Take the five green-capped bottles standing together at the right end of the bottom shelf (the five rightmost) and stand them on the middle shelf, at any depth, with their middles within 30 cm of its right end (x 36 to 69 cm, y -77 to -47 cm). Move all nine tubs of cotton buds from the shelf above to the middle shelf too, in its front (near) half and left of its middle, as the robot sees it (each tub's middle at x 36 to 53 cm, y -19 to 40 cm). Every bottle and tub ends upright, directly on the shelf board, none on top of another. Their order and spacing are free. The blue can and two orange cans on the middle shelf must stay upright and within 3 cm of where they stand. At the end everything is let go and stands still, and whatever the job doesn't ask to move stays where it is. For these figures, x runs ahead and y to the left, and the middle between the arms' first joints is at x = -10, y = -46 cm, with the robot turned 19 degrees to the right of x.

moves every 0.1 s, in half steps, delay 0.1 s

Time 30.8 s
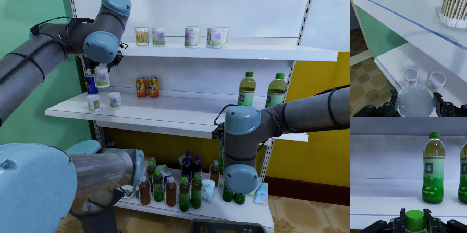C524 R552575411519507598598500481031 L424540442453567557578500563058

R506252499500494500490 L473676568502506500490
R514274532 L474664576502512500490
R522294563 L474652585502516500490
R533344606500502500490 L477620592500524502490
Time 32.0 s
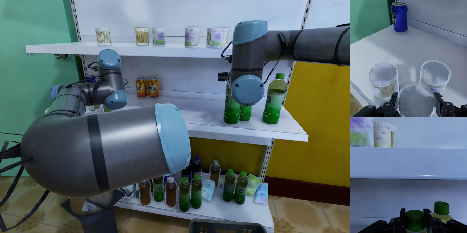C524 R560538439521507598598500479031 L418573468468567567590500543058

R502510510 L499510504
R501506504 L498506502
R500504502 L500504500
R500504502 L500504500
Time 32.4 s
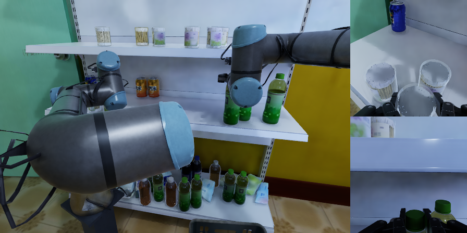C524 R560539440521506597598500479031 L418574468468567567590500543058

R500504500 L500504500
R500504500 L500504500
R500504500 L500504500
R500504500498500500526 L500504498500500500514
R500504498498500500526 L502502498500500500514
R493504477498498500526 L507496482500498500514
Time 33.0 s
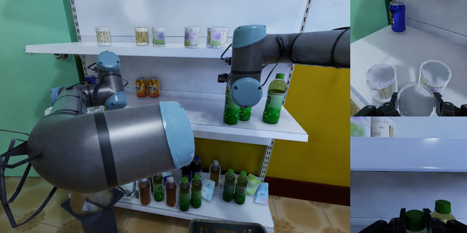C524 R560539440521506597598500479034 L418574468468567567591500543060

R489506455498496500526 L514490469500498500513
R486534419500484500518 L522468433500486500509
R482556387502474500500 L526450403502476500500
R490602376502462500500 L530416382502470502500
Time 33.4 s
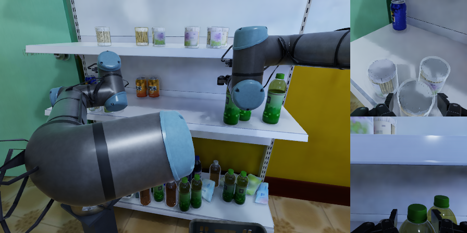C524 R559542434518507598598500482057 L419573463466567566589500545071

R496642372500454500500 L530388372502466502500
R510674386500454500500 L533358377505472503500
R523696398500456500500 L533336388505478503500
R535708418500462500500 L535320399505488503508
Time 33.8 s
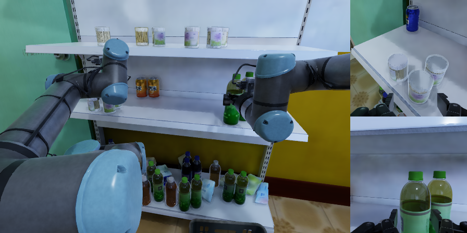C524 R559560420500507600600500500057 L424560449458567561583500556071

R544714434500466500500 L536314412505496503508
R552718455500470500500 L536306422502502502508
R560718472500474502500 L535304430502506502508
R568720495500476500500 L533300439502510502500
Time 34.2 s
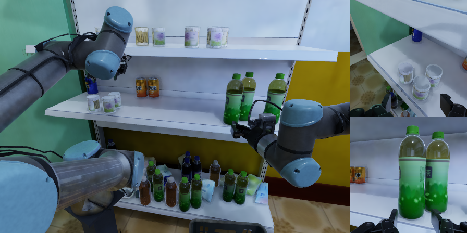C524 R564586414486507599599500514057 L428538438456566561582500558079

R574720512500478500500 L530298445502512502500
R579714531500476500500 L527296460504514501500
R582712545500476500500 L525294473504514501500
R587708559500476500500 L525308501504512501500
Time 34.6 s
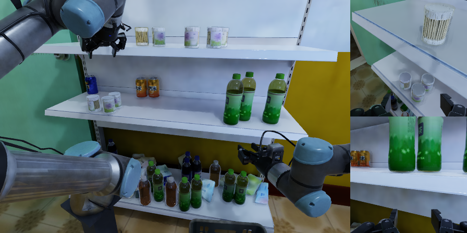C524 R574615417475507597597500525057 L432511432460565565585500553079

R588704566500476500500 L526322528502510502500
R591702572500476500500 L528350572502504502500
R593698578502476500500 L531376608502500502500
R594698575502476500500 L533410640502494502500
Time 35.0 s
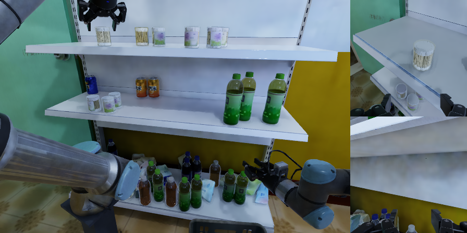C524 R584637425467507594594500534057 L435494437461564566586500551079

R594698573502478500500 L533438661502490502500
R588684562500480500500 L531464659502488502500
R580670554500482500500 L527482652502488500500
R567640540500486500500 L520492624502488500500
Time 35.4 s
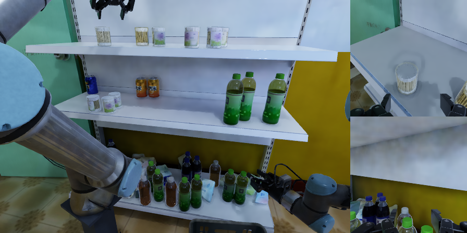C524 R594660433458507591591500542057 L439487456458564565584501554079

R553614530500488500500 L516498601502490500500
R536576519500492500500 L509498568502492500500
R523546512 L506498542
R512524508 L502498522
